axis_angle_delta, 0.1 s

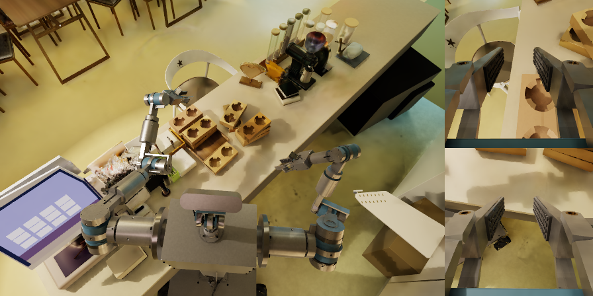R 418 -299 229, 27 42 -87, 83 -55 -1, 38. L 838 216 206, 66 -36 -66, -58 -80 -15, 39. Camera -162 -34 1406, 48 2 -87, 7 -100 2

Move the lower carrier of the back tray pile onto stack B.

right position: 0.0 0.0 0.0; gripper: 4.0
left position: -1.2 4.4 -1.6; rotation: -0.57 0.82 -0.07 1.8; gripper: 4.0
